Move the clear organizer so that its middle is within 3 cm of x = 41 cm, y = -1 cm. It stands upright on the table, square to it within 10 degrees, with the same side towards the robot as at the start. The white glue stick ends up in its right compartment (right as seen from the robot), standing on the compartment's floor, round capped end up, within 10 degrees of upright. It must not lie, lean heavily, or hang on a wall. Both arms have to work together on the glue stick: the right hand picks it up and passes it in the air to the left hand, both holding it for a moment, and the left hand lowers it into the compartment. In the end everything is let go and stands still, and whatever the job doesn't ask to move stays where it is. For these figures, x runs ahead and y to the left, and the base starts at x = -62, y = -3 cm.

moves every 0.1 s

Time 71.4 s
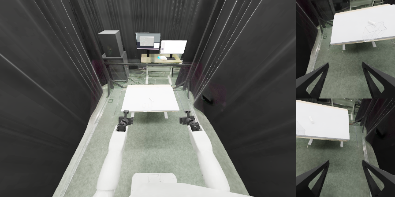C547 R587687359507563577599487502089e579655209 L443689359494562578599512497089e449655208 E500547

B505499500 E500501
B510499500
R501501499 B515499500
B519499500
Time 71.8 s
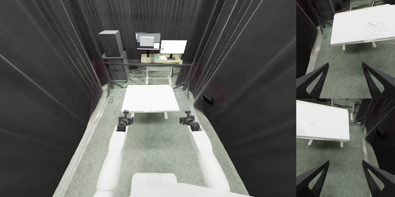C547 R587687360507563577599487502089e579655209 L443689360494562578599512497089e449655208 E500547

B520499500
B520499500
B520498500
B520498500
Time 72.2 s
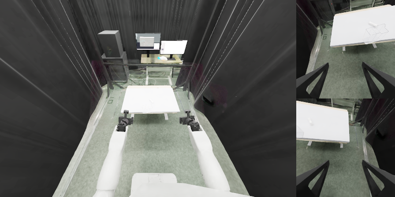C547 R590688362506563577599487503089e583655212 L445689360494562578599512498089e453655209 E500547

B520498500
B520498500
B520498500
B520498500
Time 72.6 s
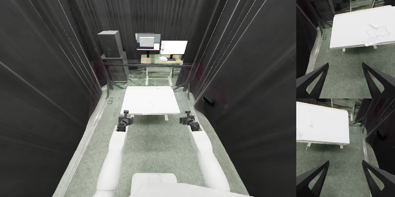C546 R589683359508563577599487500089e579650209 L444684361496562578599512496089e449650210 E500547

B520498500
B520499500
B520499500
B520499500
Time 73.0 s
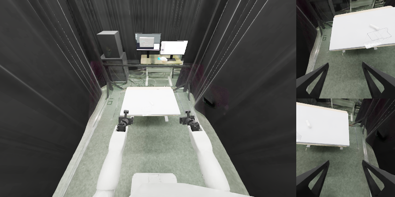C547 R593687364508563577599487501089e583654214 L448689366495562578599512496089e453655215 E500547

B519498500
B519498500
B519498500
B520498500
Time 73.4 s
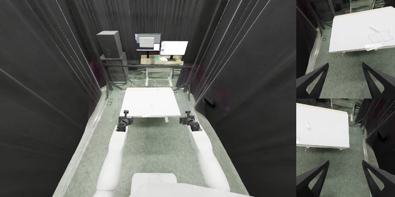C546 R591685361508563577599487501089e582652210 L447686362495562578599512496089e452652210 E500547

B520499500
B520498500
B520499500
B520498500
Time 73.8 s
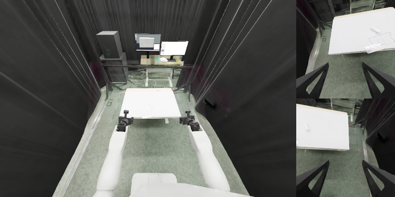C546 R593684363508563577599487501089e584651213 L448685364495562578599512497089e454651213 E500547

B520498500
B520498500
B520498500
B520498500
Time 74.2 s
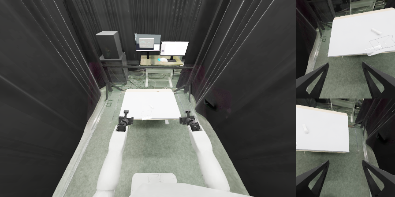C547 R593686361508563577599487501089e584653210 L449687362495562578599512496089e454653210 E500547

B520499500
B520499500
B520499500
B520498500
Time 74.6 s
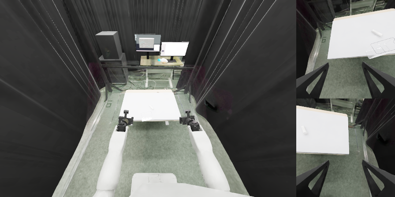C547 R589685362508563577599487501089e579652212 L444686363495562578599512496089e449652211 E500547

B520498500
B520498500
B520498500
B520498500
